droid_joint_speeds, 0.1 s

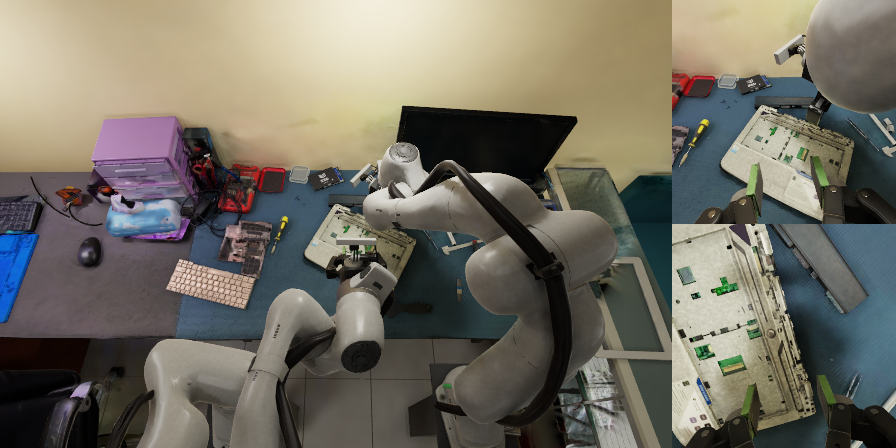R joints 25 9 -1 -134 1 147 -29, 490 -90 119, 7 4 -100, 81 -59 3, 57. L joints -10 -66 -66 -169 -12 156 -63, 292 7 296, 83 1 -55, 6 -100 7, 49. Camera -118 33 1178, 48 2 -88, 1 -100 -2

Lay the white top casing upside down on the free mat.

[0.04, 0.58, 0.07, 0.45, -0.08, -0.06, -0.12, 0.34, -0.06, -0.07, -0.26, -0.01, -0.10, 0.22, -0.19, 0.45]
